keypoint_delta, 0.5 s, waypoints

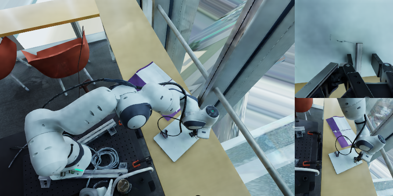R 319 1086 362, 1 100 0, 83 -1 56, 37. Camera 1107, 0 86 51, 100 0 0

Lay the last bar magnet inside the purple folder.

R498501499531499520470499479
